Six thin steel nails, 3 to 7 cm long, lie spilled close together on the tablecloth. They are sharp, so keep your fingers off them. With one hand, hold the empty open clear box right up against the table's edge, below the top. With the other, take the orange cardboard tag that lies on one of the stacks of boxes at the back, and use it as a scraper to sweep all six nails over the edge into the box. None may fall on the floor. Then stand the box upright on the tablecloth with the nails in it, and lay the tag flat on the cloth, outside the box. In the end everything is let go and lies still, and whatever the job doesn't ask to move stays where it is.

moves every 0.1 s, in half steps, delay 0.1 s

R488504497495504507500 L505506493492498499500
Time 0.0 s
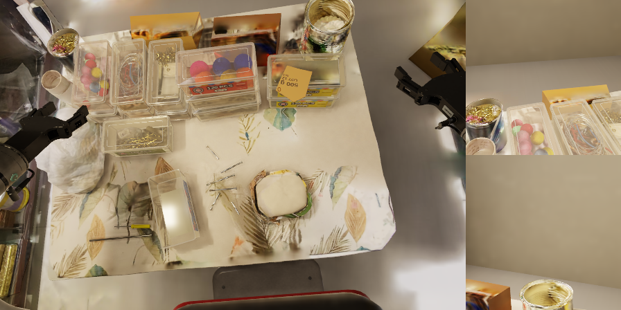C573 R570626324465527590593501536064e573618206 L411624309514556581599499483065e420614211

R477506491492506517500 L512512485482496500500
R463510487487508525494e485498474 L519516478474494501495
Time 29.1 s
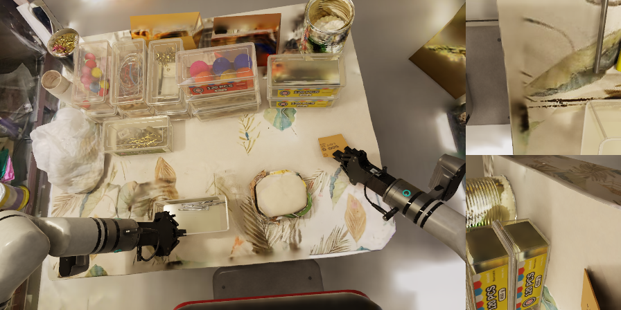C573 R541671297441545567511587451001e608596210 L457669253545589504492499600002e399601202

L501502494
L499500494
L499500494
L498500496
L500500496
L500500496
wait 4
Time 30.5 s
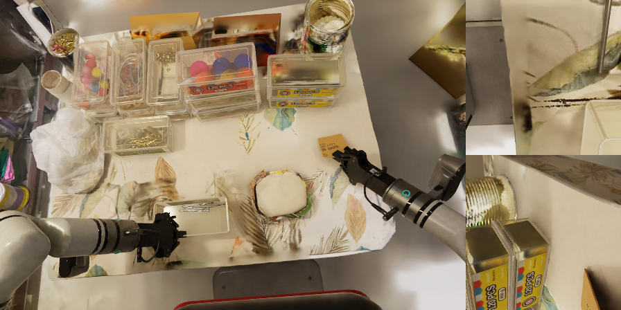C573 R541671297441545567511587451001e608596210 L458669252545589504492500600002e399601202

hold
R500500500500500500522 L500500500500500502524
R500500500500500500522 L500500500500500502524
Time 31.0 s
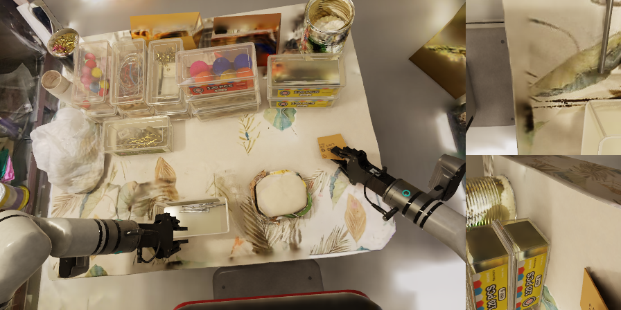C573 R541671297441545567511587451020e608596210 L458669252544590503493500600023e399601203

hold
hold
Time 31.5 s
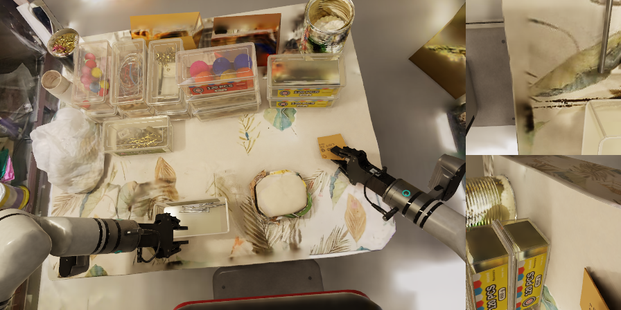C573 R541671297440545567511587451022e608596209 L458669252544590502493501600024e399601203

R539496460 L482454502
R537486464 L475444503
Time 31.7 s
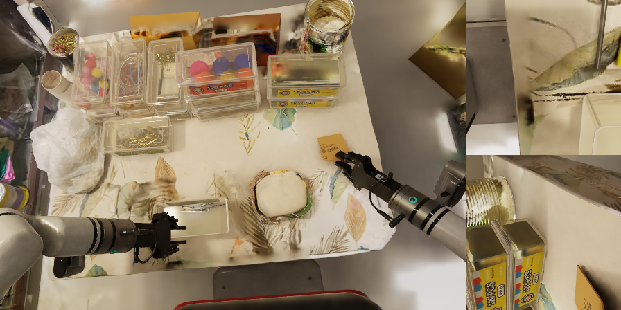C573 R544671293440545567511587451022e609594207 L457665252545589503493501600024e397599203

R527452473 L463444504
R523422481 L457448503
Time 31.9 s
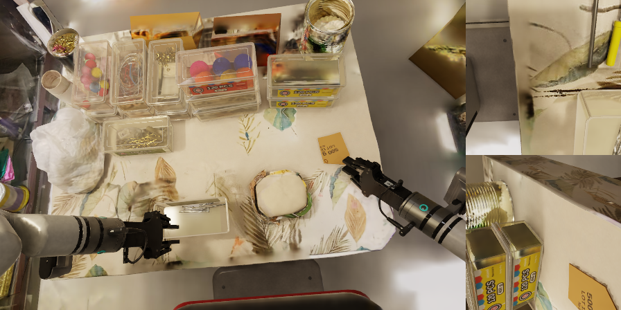C573 R547668290440545566511587451022e611591204 L454659252545589503493501600024e395596204

R517438490 L468466502
R515474492 L484482502
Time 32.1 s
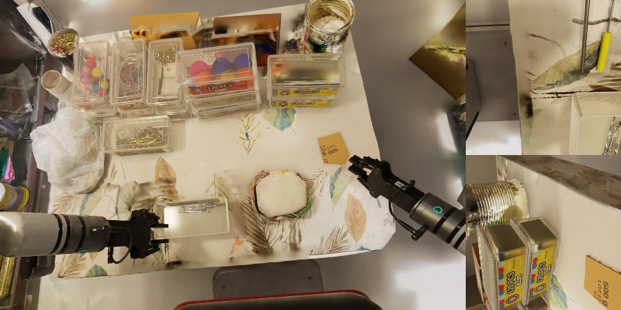C573 R548660288440544566511587452022e614585201 L451654252544590503493501600024e393593204

R509486495 L490490501
R506484497 L492492501
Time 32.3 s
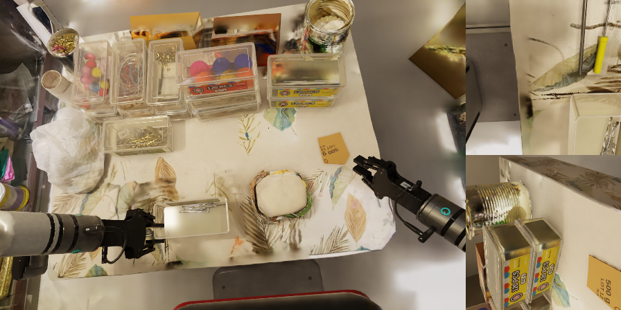C573 R549658288440545566511587451022e615582200 L449652252544590503493501600024e392592204

R506486499 L492494501
R506488499 L492494501
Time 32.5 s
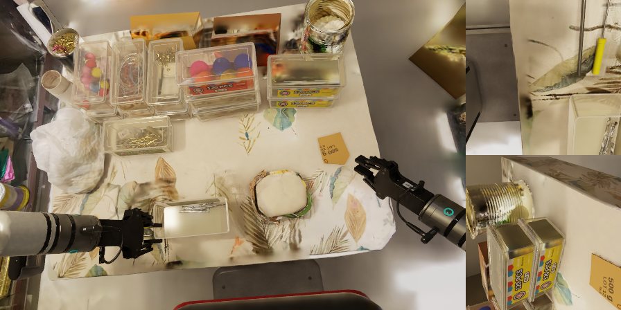C573 R549656287440545566511587451022e616581200 L449652252544590503493501600024e391591204

R506486499 L492494501
R506488499 L492494501
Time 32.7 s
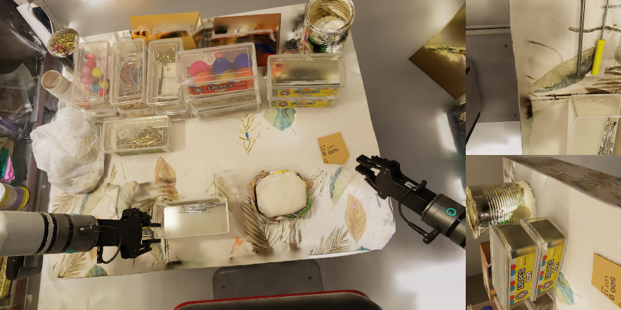C573 R550655287440545566511587451022e616580200 L448651252544590503493500600024e391591204

R504494498e497500492 L494496501
Re497504492
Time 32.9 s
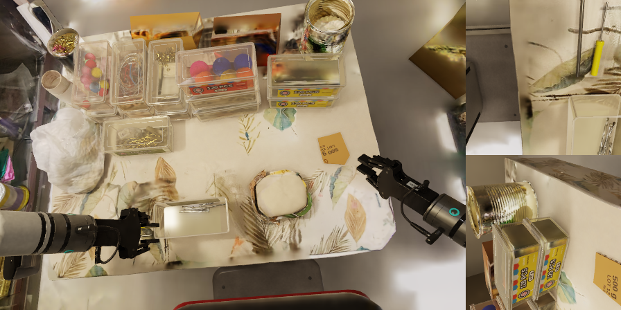C573 R550654287440545566511587451022e616579199 L448651253544590503493501600024e391590204

hold
hold
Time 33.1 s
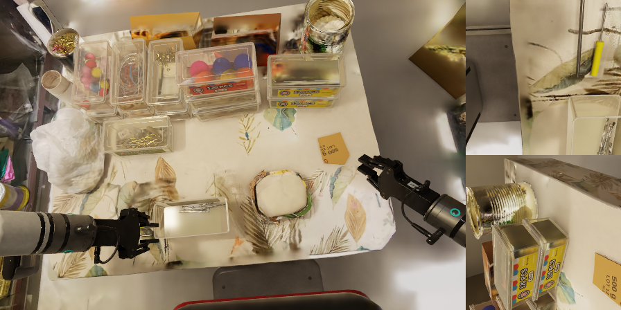C573 R550654287440545566511587451022e616579198 L448650253544590503493501600024e391590204

hold
hold
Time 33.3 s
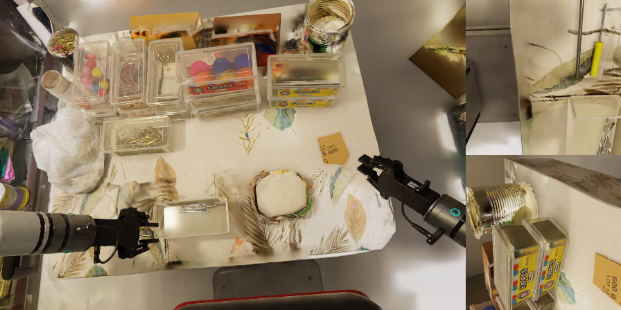C573 R550654287440545566511587451022e616579198 L447650253544590503493500600024e391590204

hold
hold
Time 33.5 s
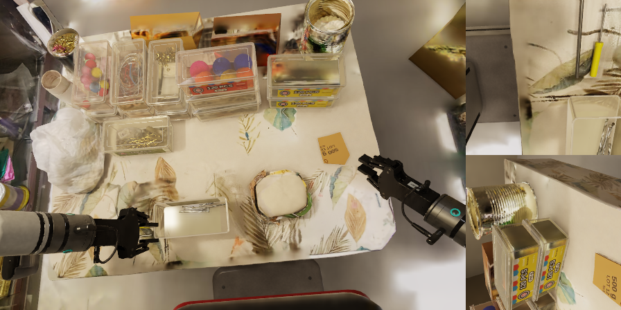C573 R550654287440545566511587451022e616579198 L447650253544590503493500600024e391590204

hold
hold
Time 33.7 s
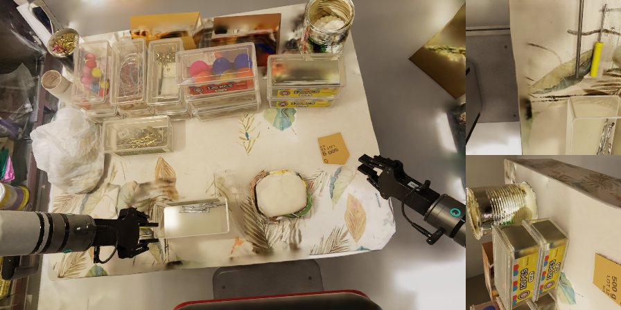C573 R550654287440545566511587451022e616579198 L447650253544590503493500600024e391590204

hold
hold
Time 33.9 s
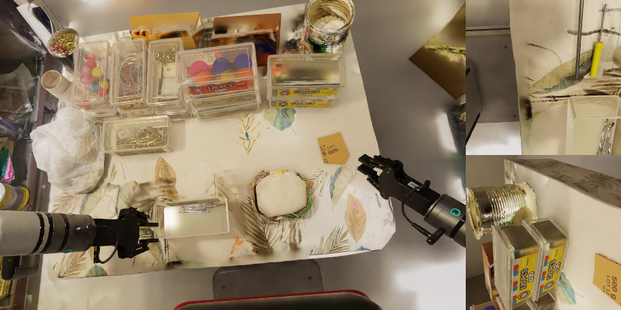C573 R550654287440545566511587451022e616579198 L447650253544590503493500600024e391590204

hold
hold
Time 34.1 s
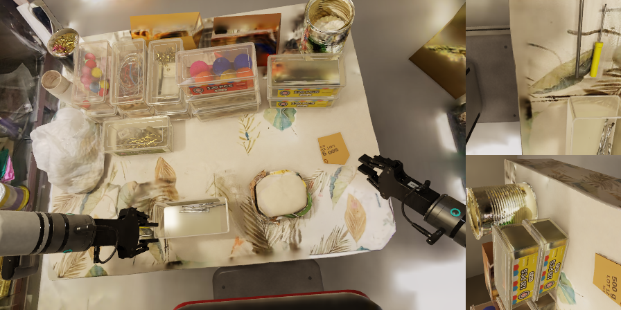C573 R550654287441545566511587451022e616579198 L447650253544590503493500600024e391590204

hold
hold
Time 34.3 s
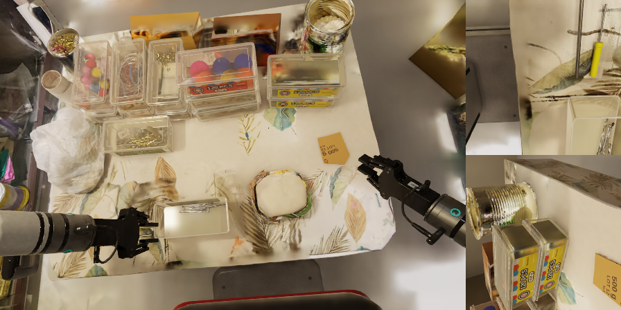C573 R550654287441545566511587451022e616579198 L447650253544590503493500600024e391590204

done
